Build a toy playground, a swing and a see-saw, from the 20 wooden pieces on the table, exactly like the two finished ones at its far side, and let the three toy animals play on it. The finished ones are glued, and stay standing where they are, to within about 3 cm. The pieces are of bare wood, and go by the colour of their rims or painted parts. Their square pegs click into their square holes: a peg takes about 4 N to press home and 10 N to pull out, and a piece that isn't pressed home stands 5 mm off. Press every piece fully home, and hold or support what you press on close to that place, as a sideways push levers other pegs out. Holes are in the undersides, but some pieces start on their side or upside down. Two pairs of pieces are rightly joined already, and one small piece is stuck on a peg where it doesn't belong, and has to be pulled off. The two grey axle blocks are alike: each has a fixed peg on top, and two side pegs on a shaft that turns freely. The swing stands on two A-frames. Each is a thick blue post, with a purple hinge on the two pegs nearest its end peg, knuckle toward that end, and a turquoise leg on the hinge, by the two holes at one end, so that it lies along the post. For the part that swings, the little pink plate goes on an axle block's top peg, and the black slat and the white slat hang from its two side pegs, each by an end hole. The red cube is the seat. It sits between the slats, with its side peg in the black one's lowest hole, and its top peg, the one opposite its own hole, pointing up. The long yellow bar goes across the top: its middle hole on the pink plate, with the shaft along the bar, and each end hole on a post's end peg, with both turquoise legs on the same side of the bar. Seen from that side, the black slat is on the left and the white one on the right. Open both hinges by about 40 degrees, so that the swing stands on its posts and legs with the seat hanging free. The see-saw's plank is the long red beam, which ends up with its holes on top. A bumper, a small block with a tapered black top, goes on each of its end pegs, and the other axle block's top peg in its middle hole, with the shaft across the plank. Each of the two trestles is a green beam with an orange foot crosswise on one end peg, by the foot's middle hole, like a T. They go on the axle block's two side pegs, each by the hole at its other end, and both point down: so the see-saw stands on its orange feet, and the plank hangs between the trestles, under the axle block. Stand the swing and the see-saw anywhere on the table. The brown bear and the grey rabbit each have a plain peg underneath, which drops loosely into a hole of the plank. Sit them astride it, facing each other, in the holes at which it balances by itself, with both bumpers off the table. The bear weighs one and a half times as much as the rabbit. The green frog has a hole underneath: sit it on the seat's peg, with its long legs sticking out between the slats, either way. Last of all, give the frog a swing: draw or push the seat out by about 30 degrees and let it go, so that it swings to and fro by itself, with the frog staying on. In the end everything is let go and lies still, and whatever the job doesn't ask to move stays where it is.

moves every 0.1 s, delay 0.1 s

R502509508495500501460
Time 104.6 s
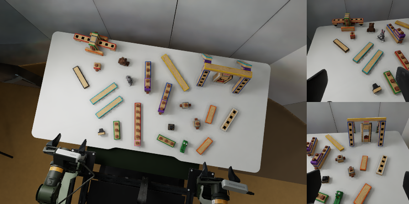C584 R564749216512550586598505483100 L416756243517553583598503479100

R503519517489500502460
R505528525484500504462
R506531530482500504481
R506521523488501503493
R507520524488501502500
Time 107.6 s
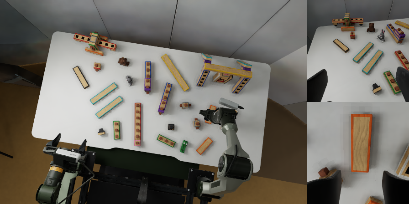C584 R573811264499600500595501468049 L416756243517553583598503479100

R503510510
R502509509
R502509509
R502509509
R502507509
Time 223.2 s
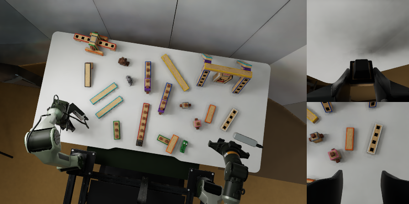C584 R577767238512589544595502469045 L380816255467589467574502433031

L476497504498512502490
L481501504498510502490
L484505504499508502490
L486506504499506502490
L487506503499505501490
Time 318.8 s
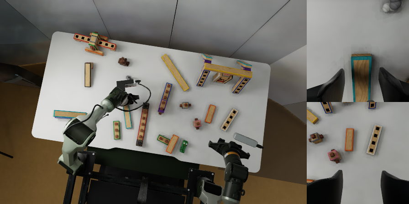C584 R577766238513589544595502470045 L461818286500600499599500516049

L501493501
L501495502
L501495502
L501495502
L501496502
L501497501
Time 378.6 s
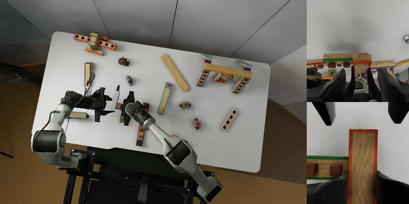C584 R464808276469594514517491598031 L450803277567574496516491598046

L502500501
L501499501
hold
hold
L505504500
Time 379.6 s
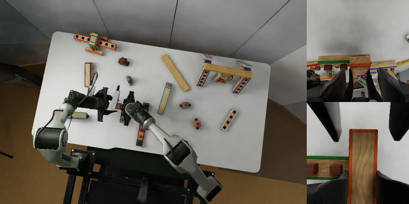C584 R464808276469594514517491598031 L454806277567574496516490598046

L505507498
L504506498
L504507497
L505508497
L506508497
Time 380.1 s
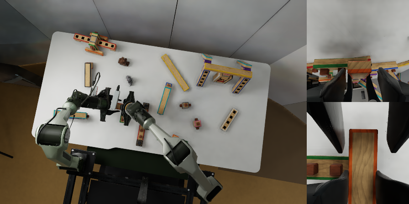C584 R464808276469594514517491598031 L457808278568573496516490598046

L504506497
L502504497
L500503497
L499502497
L499502497
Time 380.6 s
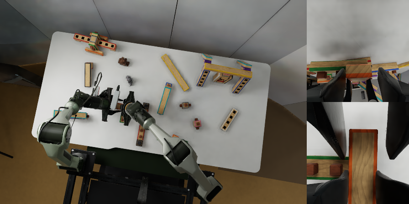C584 R464808276469594514517491598031 L458809278568573496516490598046

L499502497
L499502497
L499501497
hold
hold
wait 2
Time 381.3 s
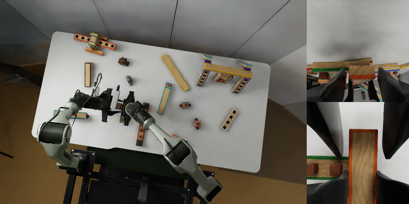C584 R464808276469594514517491598031 L458810277568573496516491598046

L500500500500500500460
L500500500500500500460
L500500501500500500469
L500500500500500500470
L500500500500500500470
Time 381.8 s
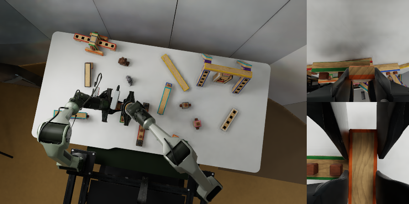C584 R464808276469594514517491598031 L458810277568573496516491598031

L500500500500500500470
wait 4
R500500500500500500516
R500500500500500500516
R500500500500500500514
hold
hold
hold
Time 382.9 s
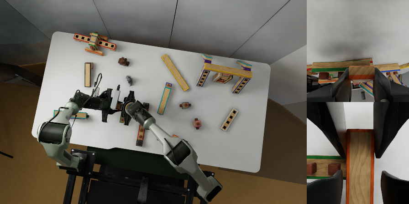C584 R464808277469594515518490598046 L458810277568573495516491598031

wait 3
R503490497
R507478495
R520472496498503499500
R532473497497506498500
R537479497496508497500
R543487499495510497500 L499500504500498499490
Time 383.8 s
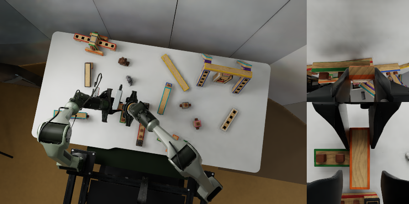C584 R470798276469594515522491597046 L458810277568573495516491598031

R545492499495511497500 L499501506499496499490
R548494500495512496500 L498502508498495499490
R534497499496509497500 L498502507499496499490
R534496498496509497500 L497502510498494499490
R538496497496511498500 L496502513498492499490
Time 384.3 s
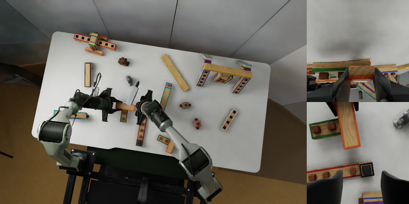C584 R486794276474595515535495593046 L457811278569572497512492599031

R544495496496513498500 L496502515497490499490
R533496498497509498500 L497501512498493499490
R533496497497510498500 L496502513498492499490
R537495495497511498500 L495503514498491498490
R544494492496513498500 L494504517497489498490
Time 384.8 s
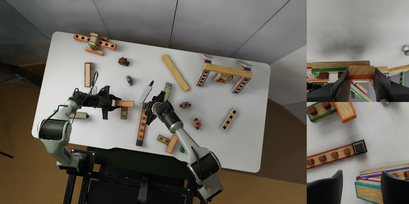C584 R499791275478596515548497588046 L456812282570571501503495600031

R533496495497510498500 L495502514498492499490
R533495494497510499500 L495505513498493499490
R537495492497512499500 L495509513498492499490
R543493489496514499500 L494512514497491498490
R532496492497511499500 L495508512499493499490
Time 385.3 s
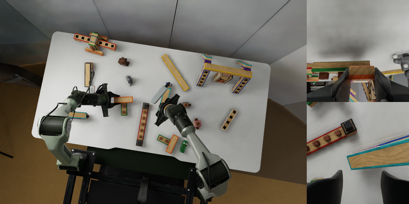C584 R512789273481597516560499580046 L455814286571570506493499600031

R532495490497511499500 L497507509500496499490
R535495488497513499500 L498506506
R540493486497515499500 L498508505
R543492485498517499500 L498505504
R544492483498517500500 L499502504
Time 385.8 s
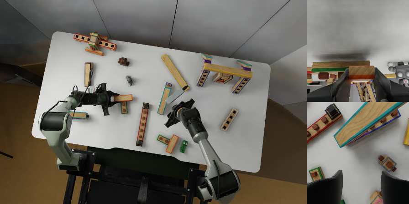C584 R526785270484597518574500567046 L454818287571570508488501599031

R540493483498516500500 L499500504
R539493482498516500500 L499500504
R539492481499518500500 L499500503
R534493482499516500500 L499500503
R535492481500517500500 L499499503
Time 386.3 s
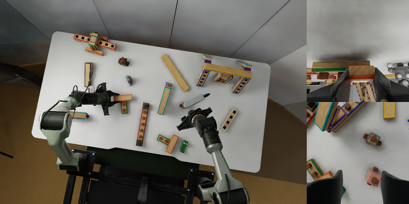C584 R543780263488597523589500545046 L454818288571570508488500599031

R536491479500518500500 L499500502
R530493481500515500500
R530493480501516500500
R532492477502518501500
R526494481501515501500
